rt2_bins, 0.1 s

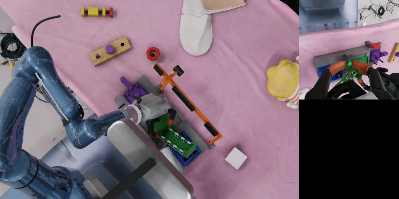R 235 -5 142, 17 35 -92, 8 93 37, 13, tips 28 107 108, 23 118 136, 4 69 73, -14 77 68, -33 79 67. L 320 40 112, -22 -61 -76, 95 5 -32, 40, tips -17 91 122, -3 126 150, 7 71 81, 25 77 72, 45 80 77. Camera 223 -9 1374, 10 11 -99, 74 -67 0

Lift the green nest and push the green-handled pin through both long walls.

0 130 128 128 128 128 128 255 128 128 128 128 128 128 128 128 128 128 128 128 128 128 128 128 128 128 128 128 128 255 128 128 128 128 128 128 128 128 128 128 128 128 128 128 128
